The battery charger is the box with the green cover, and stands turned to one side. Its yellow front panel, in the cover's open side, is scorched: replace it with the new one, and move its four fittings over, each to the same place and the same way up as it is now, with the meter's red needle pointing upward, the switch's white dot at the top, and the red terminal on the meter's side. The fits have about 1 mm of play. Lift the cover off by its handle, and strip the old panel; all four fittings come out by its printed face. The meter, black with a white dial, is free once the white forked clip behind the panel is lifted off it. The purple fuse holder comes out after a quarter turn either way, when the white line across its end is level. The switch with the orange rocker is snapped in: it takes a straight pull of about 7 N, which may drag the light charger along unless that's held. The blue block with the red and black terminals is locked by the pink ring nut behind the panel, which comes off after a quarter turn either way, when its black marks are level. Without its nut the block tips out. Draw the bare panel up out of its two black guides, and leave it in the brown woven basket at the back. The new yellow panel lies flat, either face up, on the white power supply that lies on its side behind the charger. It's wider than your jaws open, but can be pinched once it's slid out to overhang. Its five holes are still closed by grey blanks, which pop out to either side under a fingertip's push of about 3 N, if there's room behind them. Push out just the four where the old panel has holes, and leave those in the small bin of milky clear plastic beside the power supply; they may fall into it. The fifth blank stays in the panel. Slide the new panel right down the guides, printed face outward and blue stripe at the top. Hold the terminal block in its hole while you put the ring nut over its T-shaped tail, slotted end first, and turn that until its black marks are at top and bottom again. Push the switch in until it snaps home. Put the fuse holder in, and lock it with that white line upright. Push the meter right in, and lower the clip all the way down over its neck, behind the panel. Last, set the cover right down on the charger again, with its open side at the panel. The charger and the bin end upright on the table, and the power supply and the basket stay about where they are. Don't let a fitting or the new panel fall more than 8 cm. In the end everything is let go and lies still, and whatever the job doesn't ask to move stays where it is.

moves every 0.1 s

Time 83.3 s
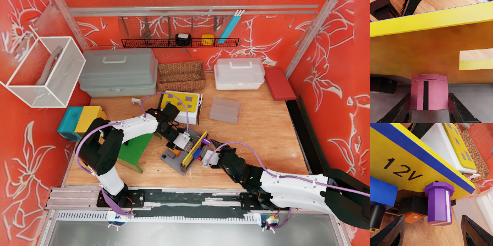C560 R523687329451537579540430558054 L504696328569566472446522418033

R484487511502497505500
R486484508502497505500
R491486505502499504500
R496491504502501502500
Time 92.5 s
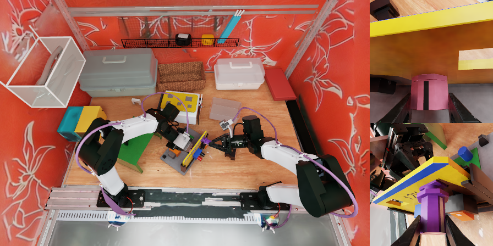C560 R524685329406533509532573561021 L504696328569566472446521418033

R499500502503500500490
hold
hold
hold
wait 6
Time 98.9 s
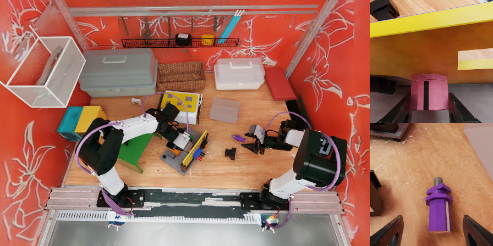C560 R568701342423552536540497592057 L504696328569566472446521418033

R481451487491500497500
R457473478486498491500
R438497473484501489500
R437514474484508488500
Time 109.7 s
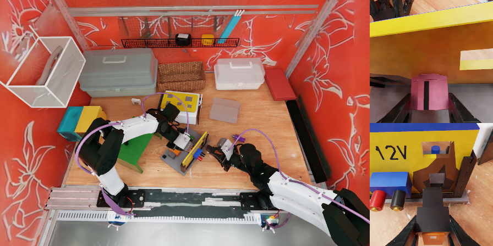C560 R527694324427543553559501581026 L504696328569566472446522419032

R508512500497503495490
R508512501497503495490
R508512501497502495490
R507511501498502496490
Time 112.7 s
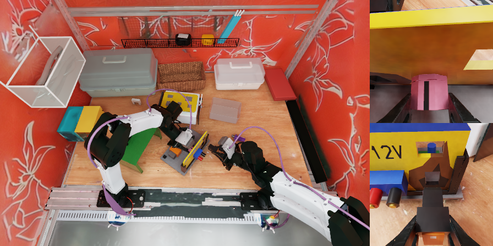C560 R529690325429546554560499580026 L505697328564566460444504417032

R517460511496497493490 L494499497473502524490
R530479515492496490490 L491500497473501527490
R543500520489496491490 L491500496474501527490
R544506516489493494490 L491499496475501526490
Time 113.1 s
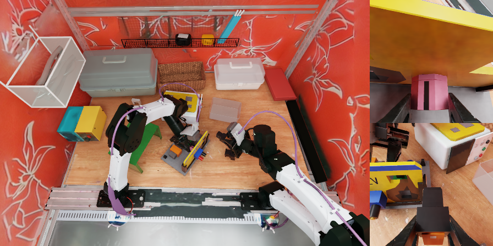C560 R540680334434550555563498577026 L505697328551562440446468422032

R545503516492489498490 L491499497483501520490
R546496520496486500490 L491499497491502514490
R548492527498485500490 L494500499499502508490
R549493529499484500490 L496500501502502504490
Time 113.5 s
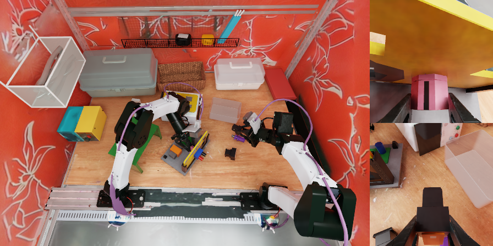C560 R559682346435557550562502579026 L505697328546559434450456426032

R547502527499484501490 L496500501502502504490
R547512525499484502490 L496500501502502504490
R528532510499487504490 L496500501502502504490
R510546496499489505490 L496500501502502504490
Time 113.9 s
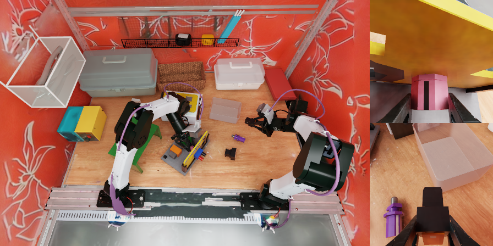C560 R576689356432559543555502584026 L505697328546559434450456426032

R494543487500492505490 L496500501502502504490
R492537489501495505490 L496500501502502504490
R493528493501497504490 L496501500501502504490
R495523497501498504490 L496501500501501503490
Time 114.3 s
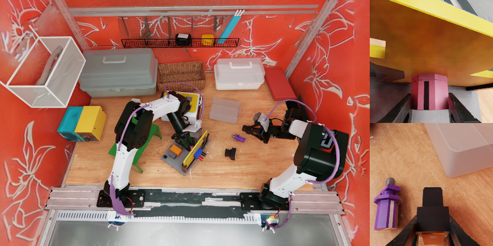C560 R575702354430559541551501586026 L504697328544561434449457426032

R495519496500498505490 L497501500
R494517495499499505490 L497501499
R493511493498499506490 L497501499
R494506493497499505490 L497501499
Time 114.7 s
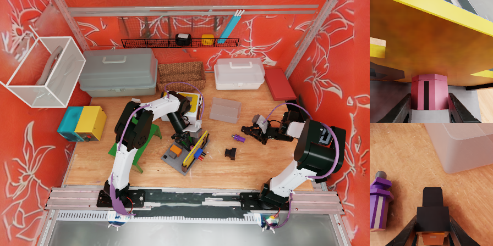C560 R575705355429557542550498587026 L504697328544561434449457425032

R494502492496499505490 L497501499
R494499492496499504490 L497501500
R495499492496499504490 L497501500
R495499492496499504490 L497501499
R495499492496499504490 L497500500
R495500492496499504490 L497501499
R495499492496499504490 L497501499
R495500492496500504490 L497500500
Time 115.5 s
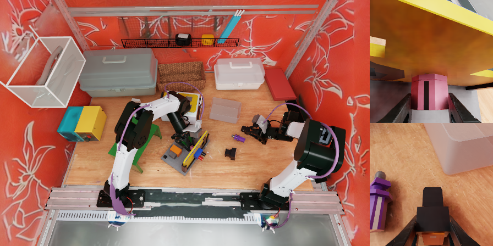C560 R575705355429556542550497587026 L504697328544561434450456425032

R495499492496500504490 L498500499
R495500492495500504490 L497501499
R495500492495500504490 L497501500
R495499492496500504490 L497501500
R495500492496500504490 L498500499
R495500492495500504490 L498500499
R495500492496500504490 L498501499
R495499492496500504540 L497500500500501501524
R495500492495500504540 L497500500500501501524
R495500492495500504540 L498501499500501501523
R495500492496500504506 L499500500
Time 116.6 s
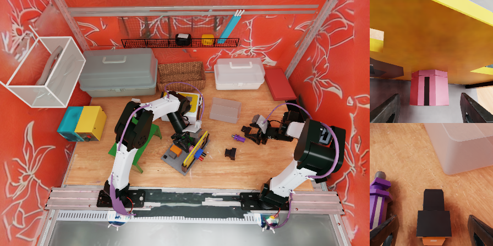C560 R575705355429556542549497587068 L504697328543562434450456426055

R495500492496500504500
R495500492495500504500
R495500492495500504500
R495500492495500504500
R497487491496500504500 L491495504504501497500
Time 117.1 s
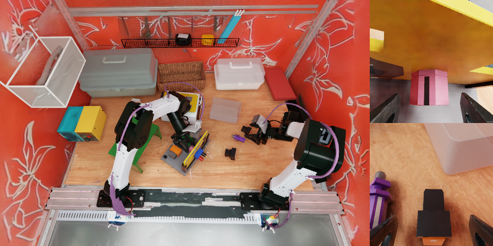C560 R575705355429556542549497587069 L504697328543562434450456426055

R499474490495500504500 L482490508510502494500
R501455490496500504500 L481485509516501487500
R504439494499500503500 L483478509522500480500
R486439486 L489478509528500476500
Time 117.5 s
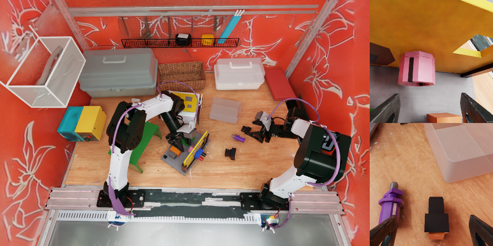C560 R576695354429556542550498587069 L498695329547565440447467422055

R464448472498501504500 L495482508532501474500
R443469456496502506500 L499491506532501474500
R433488447493504507500 L502496506532501474500
R437502450491507507500 L506497508530501475500
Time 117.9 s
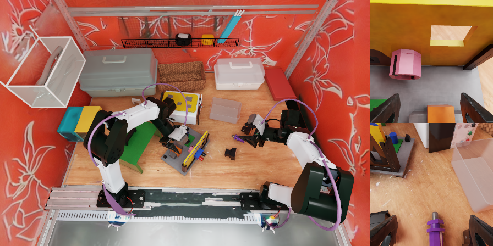C560 R558683340426553541546496589069 L495693327558569457443497418055

R444504460493510504500 L509496509528501476500
R452503471495512503500 L511494510525500478500
R458502478495514502500 L510494508522499479500
R465502485495516502500 L510492508517499483500
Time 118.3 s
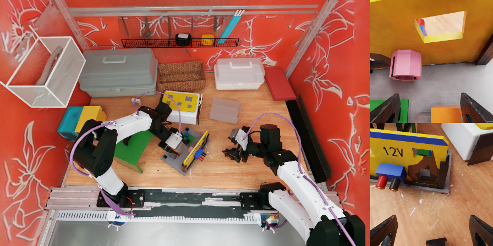C560 R539684325423551538543498590069 L495694327567568470443521420055

R469503490495517501500 L509490508512500486500
R472506493496518500500 L512488510508501488500
R473506496497518499500 L513488507505502489500
R473506496499518500500 L511489505504502491500
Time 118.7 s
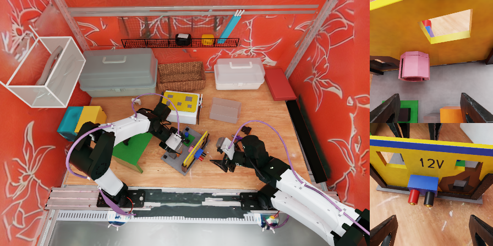C560 R526685316424554537544501590069 L496693328570566474445528422055

R473504495501519502500 L509490504503501492500
R483511501502518503500 L508491505503501492500
R492518508503518504500 L508491505503501492500
R502512518503518504500 L508491505503501492500
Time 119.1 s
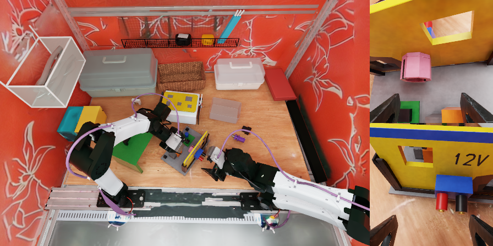C560 R519692310427556539549502587069 L497693328571566474445529422055

R502501517504514504500 L508491504503501493500
R499488515505510506500 L507491504503501493500
R499488513504508505500 L507492504503501493500
R501492511503507504500 L507491505503501493500
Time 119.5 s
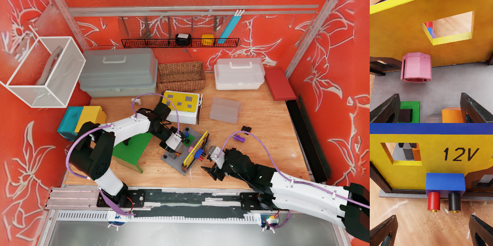C560 R519692312428554544553502585069 L497693328571565474445529422055

R501493510503507503500 L507492504503501493500
R501494510503506503500 L507492504503501493500
R502494510503506502500 L507492504503501493500
R502495509503506502500 L507492504503501493500
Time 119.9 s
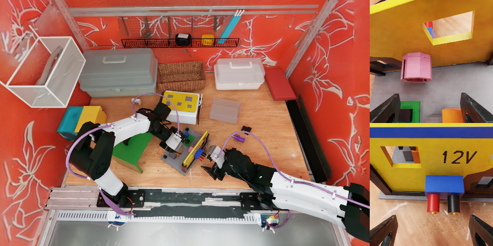C560 R519692312428554544554502584069 L497693328571565474445529422055

R502495508502506502500 L507492504503501493500
R501495508502506502500 L506492504503501494500
R502495509502506502500 L504494502502501495500
R502495509502506502500 L502496501501500497500
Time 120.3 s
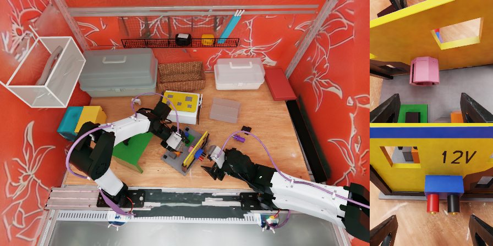C560 R519692312428554544554502584069 L498691329574562475446533423055

R502495509503505502500 L501497500
R501495508503505502500
R501495508503505502500
R501495508502505502500
R502496509502506502500
R502496508502505502500
R501496507502505502500
R501496508502505502500
R501496507502505502500
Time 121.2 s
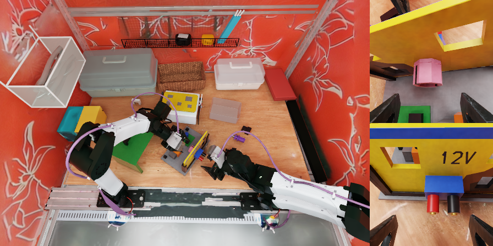C560 R519692312428553545554502584069 L499691330575562475446534423055

R502496508502505502500
R501496508502505502500 L499501498
R502496508502505502500 L499502499
R501496507502505502500
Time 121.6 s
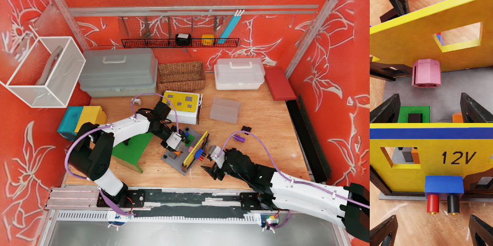C560 R519692312428553545554502584069 L499691329575561475446535423055

R501496507502505502500
R501496507502505502500
R502496508502505502500
R502496508502505502500 L505505503500499503500
R502496507502505501500 L509510506500497506500
R502497506502505501500 L510517502499497507500
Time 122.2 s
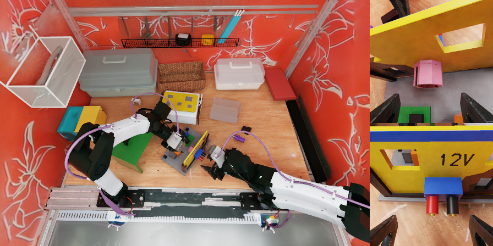C560 R519691313428553545554502584069 L500691329575561475446535423055

R502497506502504501500 L509524498498497508500
R502497506502504501500 L509526499498497507500
R501497506502504501500 L508526499499496506500
R501497506502504501500 L505521502499496506500
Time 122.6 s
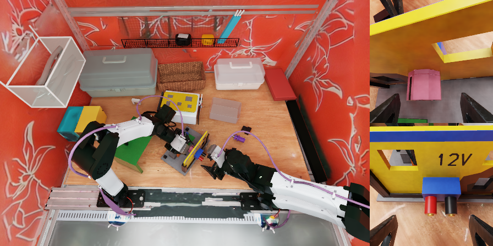C560 R519691313429553546555502583069 L503694327574562475446532422055

R501497506502504501500 L503516504500497505500
R501497506502504501500 L503507506501498503500
R501497505501503501500 L505502506501500500500
R501498505501503501500 L504502505
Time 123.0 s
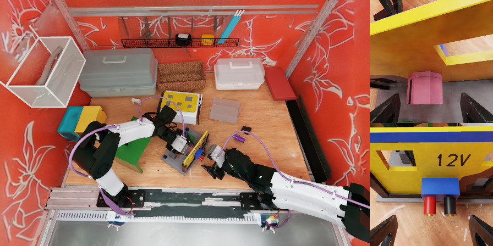C560 R519691313429553546555501583069 L504695328574562475446533422055

R501498505501503501500 L504502505
R501498504501503501500 L504502505
R500498504501503501500 L504502505
R501498504501503501500 L503502505
R501498505501503501500 L503502505
R501498505501503501500 L504502505
R501498504501503501500 L504502505
R500498504501503501500 L504502505
R501498504501503501500 L504502505
R501498505501503501500 L504502505
R501498505501503501500 L504501505
R501498504501503501500 L503500504
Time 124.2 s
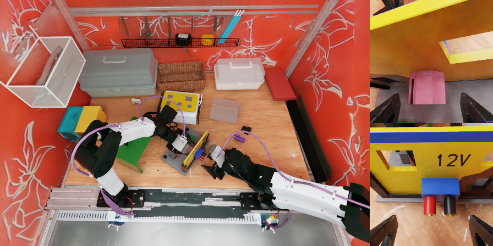C560 R519691313429553546555501583069 L504695328574562475446533422055

R500498504501503501500 L502500502
R501498504501503501500
R501498505501503501500
R500498511504504502500
R499498516506504502500
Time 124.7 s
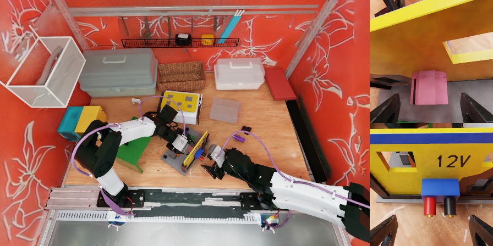C560 R519691313429552547555502583069 L504695329574562475446533422055

R494500515505502503500
R492501513504500504500
R488496512505499505500
R486492512505500506500
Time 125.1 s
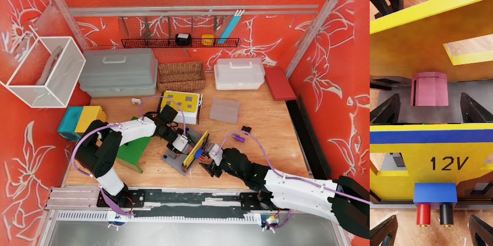C560 R517694316429551548556501583069 L505695328574562475446533423055

R485489513505500505500
R485488513505501505500
R485489514505501505500
R484488515505501505500
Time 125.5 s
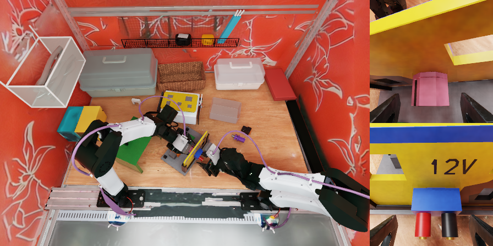C560 R515696318428551548556501583069 L505695329574562475446533423055

R483487515505501505500
R483486516505501505500
R484482515506501506500
R487480513506501506500
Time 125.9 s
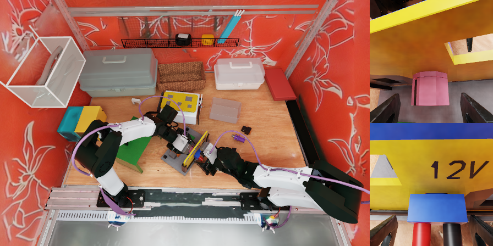C560 R512698319429551548556501583069 L505695329574563476446533423055

R493485509505501504500
R498492505503501502500
R498494505503501501500
R498494505503501501500
R498493505503501501500
R498493505503501501500
R498493505503501501500
R498493505503501501500
R498493505503501501500
R498494505
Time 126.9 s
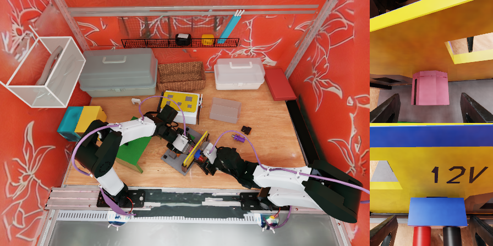C560 R512697319428550548556501583069 L505695329574563476446533422055

R498494504
R498494504
R498494504
R498495504
R498495504
R498495504
R498495504
R498495504
R498495503
R498496503
R498496503
R499496503
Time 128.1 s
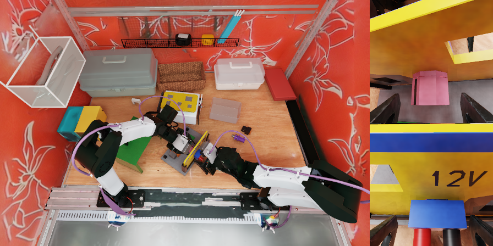C560 R512697320428550548556501583069 L505695329574563476446533422055

R499496503
R499496503
R499496503
R499496503
R499496503
R498492508502504502500
R498488514502506502500
R498488513502506502500
R498491510501504502500
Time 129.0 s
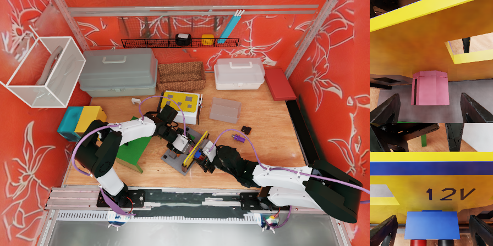C560 R511694322428547551558499582069 L505695329574563476446533422055

R501501502499501500500
R503508495498499499500
R502508495498498499500
R502508495498499499500
R503508495
R503508496
R503508495497499498500
R503508495497499499500
R503508495498499499500
R503508496498499498500
R503509496
R503508496
R503508496
R503508496
R503508496
R503512494496498499500
R503515491495498499500
R504514492495498499500
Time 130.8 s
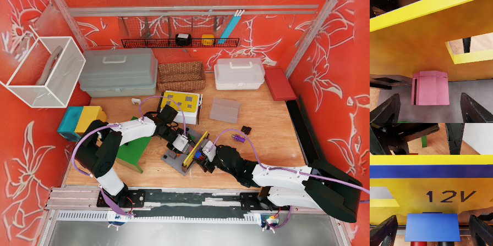C560 R511695321428548550557500582069 L505695329574563476446533422055

R504512493496499499500
R502505497498499500500
R501502500500500500500
R501502500
R501502500
R501502500
R501502500
R501502500
R501502500
R501502500
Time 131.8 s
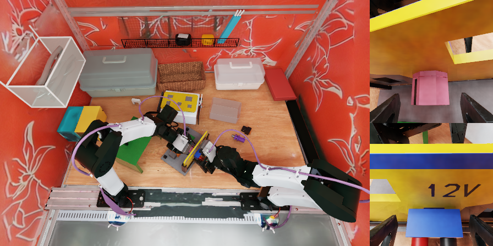C560 R511695321428548550557500582069 L505695329574563476446533422055

R501502500
R501503500
R501503500
R502503500
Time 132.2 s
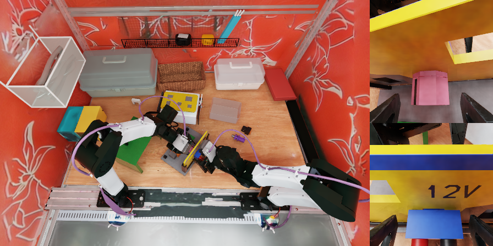C560 R511695321428548550557500582069 L505695329574563476446533422055

R502502499
R502502499
R502502499499500499460 L500500500500500500460
R502502499499500499460 L500500500500500500460
